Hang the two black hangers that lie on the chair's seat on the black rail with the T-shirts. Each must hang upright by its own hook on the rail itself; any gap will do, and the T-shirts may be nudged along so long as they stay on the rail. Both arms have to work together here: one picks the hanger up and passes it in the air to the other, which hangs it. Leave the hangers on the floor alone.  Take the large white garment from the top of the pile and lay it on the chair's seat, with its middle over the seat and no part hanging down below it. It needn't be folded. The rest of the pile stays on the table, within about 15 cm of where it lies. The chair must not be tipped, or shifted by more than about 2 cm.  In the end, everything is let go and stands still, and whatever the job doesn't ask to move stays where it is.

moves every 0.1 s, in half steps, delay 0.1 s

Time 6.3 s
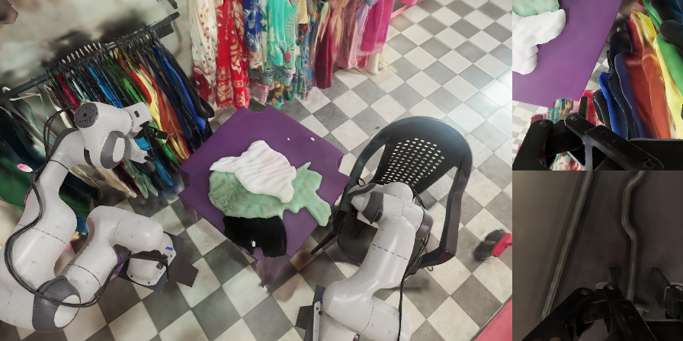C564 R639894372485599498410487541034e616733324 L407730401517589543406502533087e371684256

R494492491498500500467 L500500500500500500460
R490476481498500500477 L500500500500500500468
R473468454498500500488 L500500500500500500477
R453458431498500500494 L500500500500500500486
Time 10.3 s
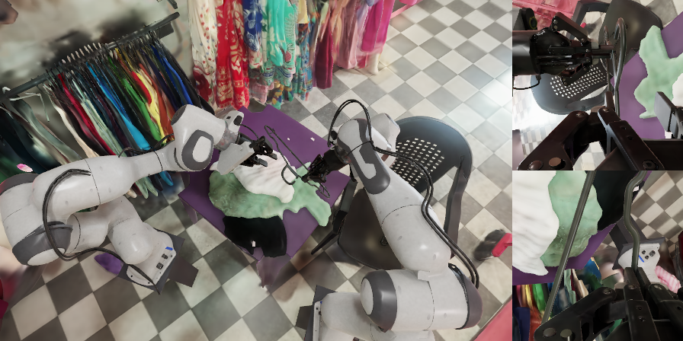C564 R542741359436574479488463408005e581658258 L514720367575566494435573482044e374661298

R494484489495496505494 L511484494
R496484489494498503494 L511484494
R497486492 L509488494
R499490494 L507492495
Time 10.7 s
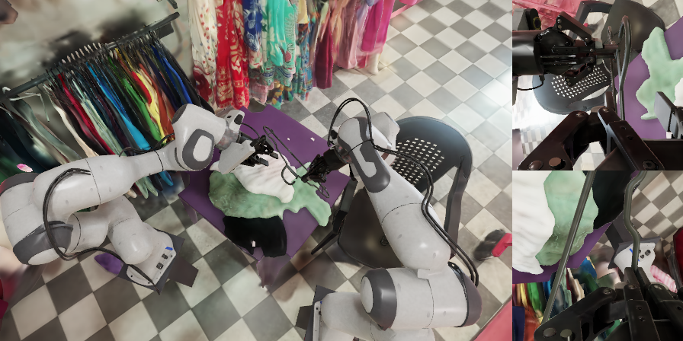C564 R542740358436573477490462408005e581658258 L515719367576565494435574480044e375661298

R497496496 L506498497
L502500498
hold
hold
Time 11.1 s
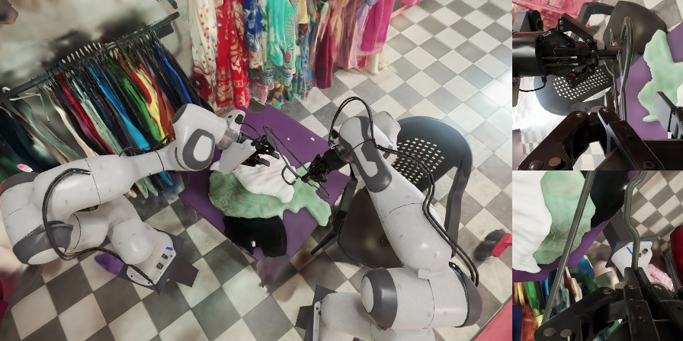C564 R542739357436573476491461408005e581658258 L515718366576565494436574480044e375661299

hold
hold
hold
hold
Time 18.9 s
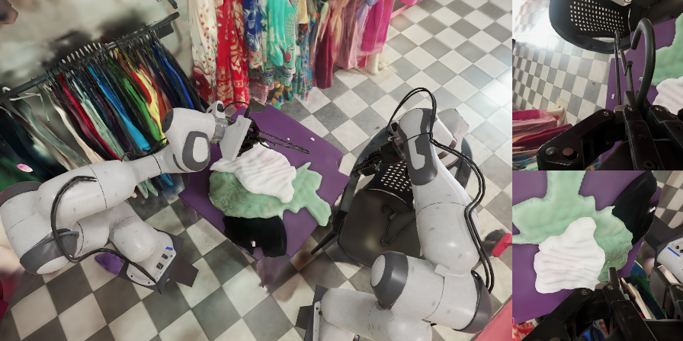C564 R590737364440579491452455425035e587659261 L504717389575561525466568436007e377662291

R634628486478562467500 L339452562479416486493
R634628486478562467500 L333454553479418486493
R634628486478562467500 L327458544481418483493
R636628485478560467500 L320458539481418483493
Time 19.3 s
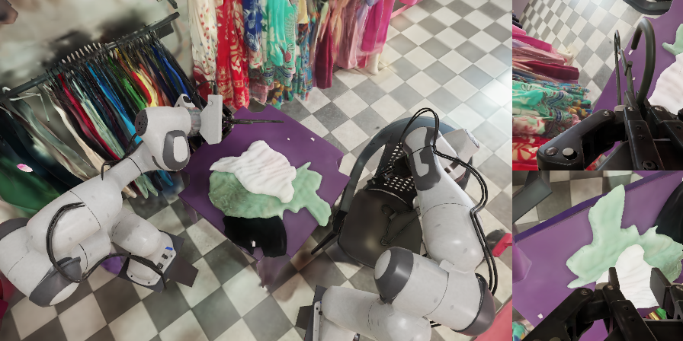C564 R610754362450586499426456449035e589659263 L480709402564560547500562421007e379669274

R636628485478560467500 L317460532484418481493
R636626487478560467500 L316462526486418480493
R638626487478560467500 L314466516488420478493
R638626487478560467500 L314468508488420478493
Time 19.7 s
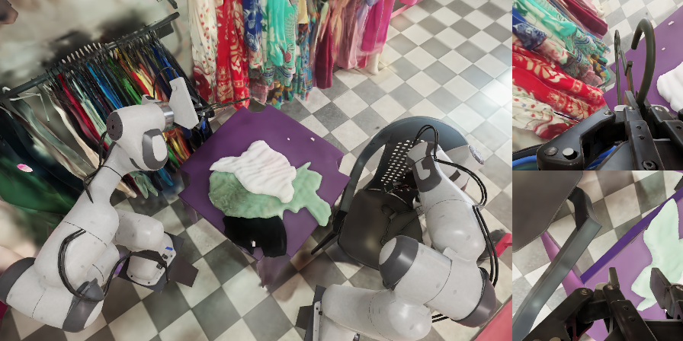C564 R631772360462593504409464479035e593661268 L453703410548559564538552424007e388680258

R638628489478560467500 L313470498490422477493
R638628489478560469500 L311470492492422477493
R635632491478558469500 L310470484494424477493
R635632495478556469500 L311472478496426476493
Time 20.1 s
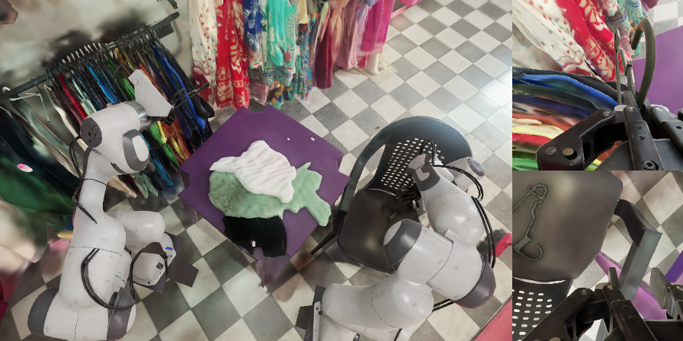C564 R651790357476597503404476512035e599665278 L425698412528559576569542442007e403690249

R633638504478552471500 L312474472498426476493
R628644509481548473500 L315476465500428476493
R619654517481542475500 L317478456502428475493
R611662520483538477500 L318478450502428477493
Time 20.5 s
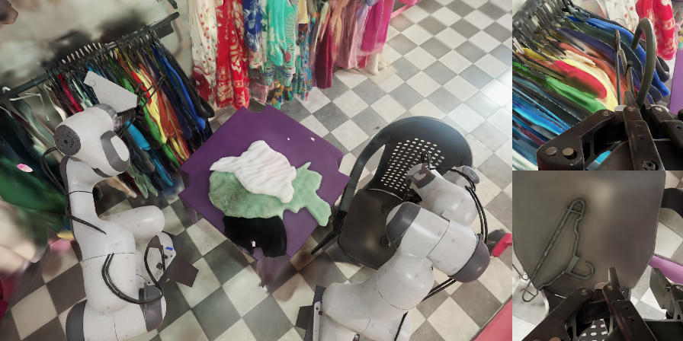C564 R668809355488599499409489539035e606674292 L396694409507558581590532470007e419698249

R595672527486530480500 L321480444504430477493
R580678534491524483500 L322480437504430477493
R559684544496516489500 L327482430506430477493e595512566
R542688551499510492500 L328482426506432477493e590500579
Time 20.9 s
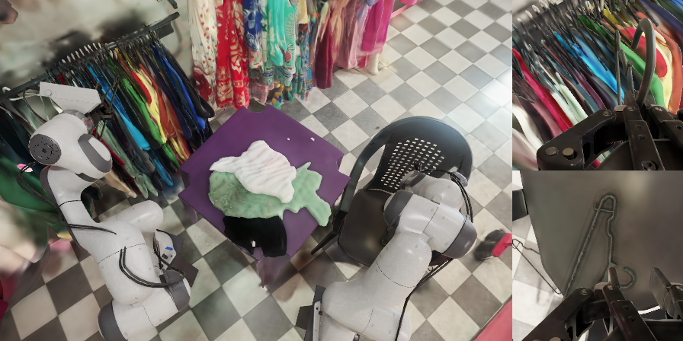C564 R681833355495600492415500552035e614690306 L368691402485557581598521503007e434701256

R530678553501506496500 L329482422508432478493
R526664554503506495500 L331480421508432478493
R523632549506504497500 L342478427507438480493
R520602545506504497500 L350476436507442480493e537444611
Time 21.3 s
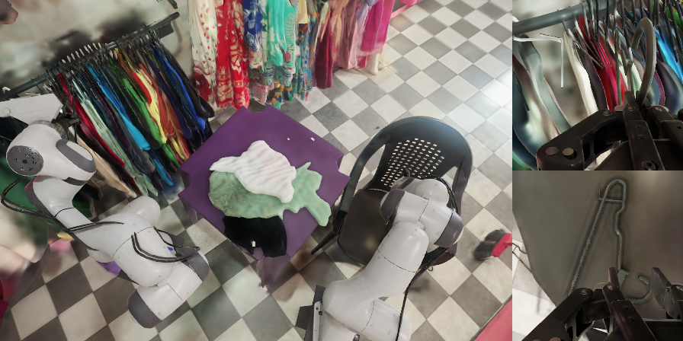C564 R684858359496599490416503554035e620708315 L343690390465556575593509536007e446700268

R517562538508504497500 L376474456505452485493e523440604
R512532534508504497500 L395476471506462487493
R507512529508504497500 L433476492504476491493
R505504526506504497500 L465478508505486493493e495466540
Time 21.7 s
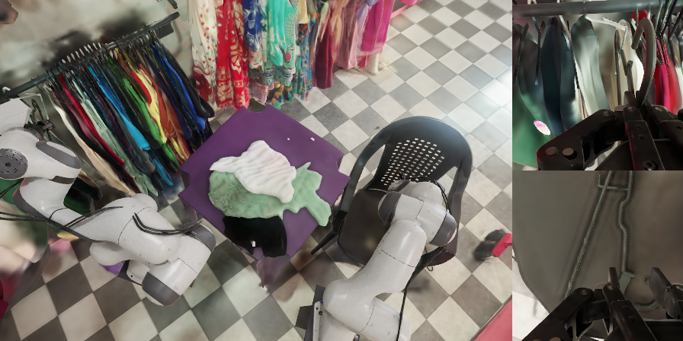C564 R685867361497599490416503554035e623718317 L325690380453558567583503556007e452696280

R502504520506504499500 L483478517506492497493e494476523
R499506518506504499500 L491480518504494497493
R498506513 L493482516504494499493
R499506508 L494482513504496499493
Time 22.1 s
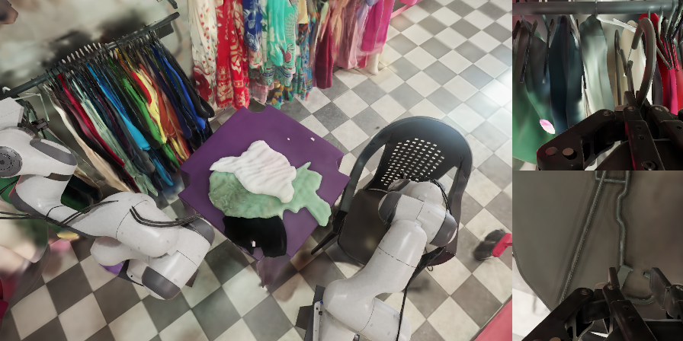C564 R686867363497600492416502554035e623719317 L323689380452558566581501558007e452693283

R501506504 L494484511
L493490507
L495494505
L496498503
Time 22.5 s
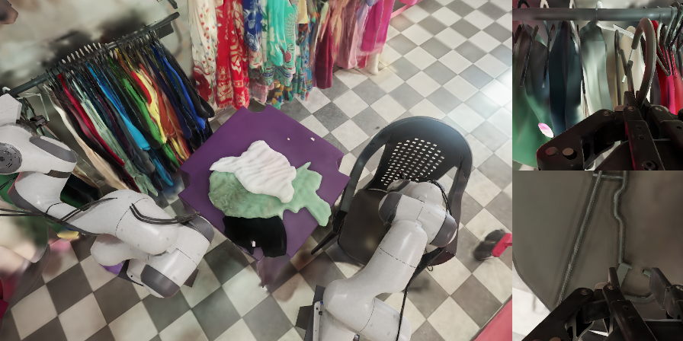C564 R686868364497600493417502555035e624719317 L322687381451557566580500559007e451692284

hold
hold
hold
hold
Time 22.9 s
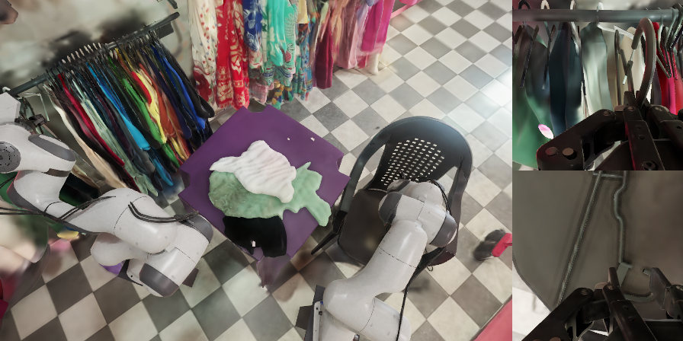C564 R686868364498600493417502555035e624720317 L321687382451558566580500560007e451691285

R500518498 L490518512
R497540496 L479536528500498498493
R497574496 L461560552
R497602496 L446580571e452432537
R499618496 L436584585e433416543
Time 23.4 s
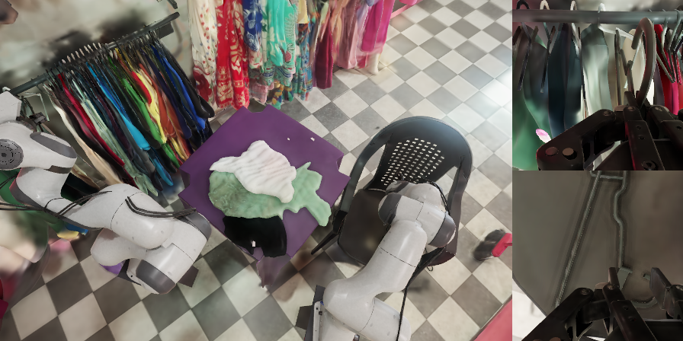C564 R685873363497600493417501555035e625724318 L318690386450557565579499561007e448688287

R502624498 L430580592
R504606501 L426564593
R507586507 L426546595496506501493
R510558510 L435526589498508500493
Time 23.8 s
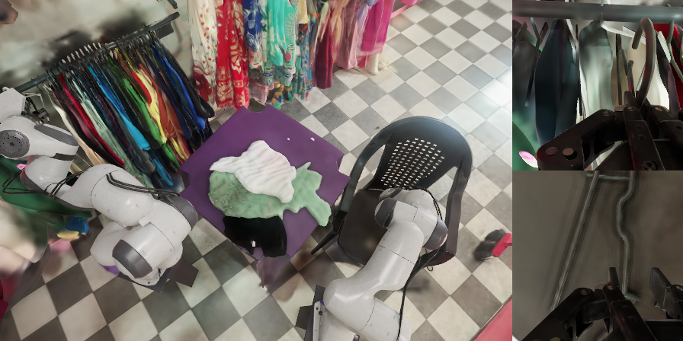C564 R684890361497600492417502555035e627736318 L309701398450558564578498563007e439676294

R510536512 L442512582498508500493
R510522510 L460504558498506502493
R507514507 L478498537498506502493
R505510505 L493496520501506504493
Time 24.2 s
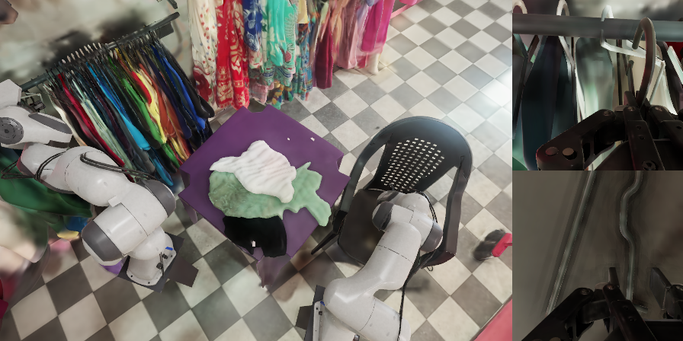C564 R684896362497600493417502555035e627743318 L301704408451559564578498562007e427667300

R503506504 L501494506501506504493
R502504502 L504494501499506504493
L506496501499506504493
L506496501
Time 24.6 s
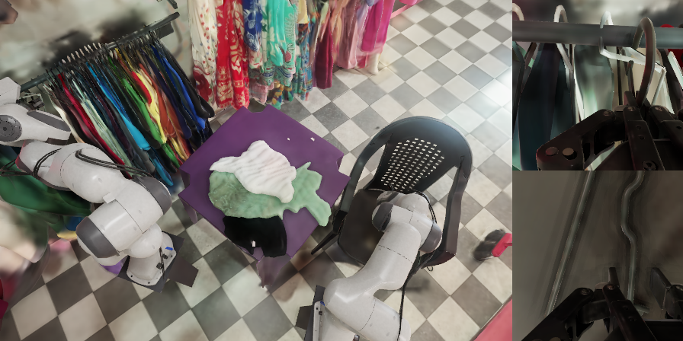C564 R685897362497600493417502555035e628745318 L300704410451559565579498562007e425666301

L504496499
L502498498
L501498496
L501498496
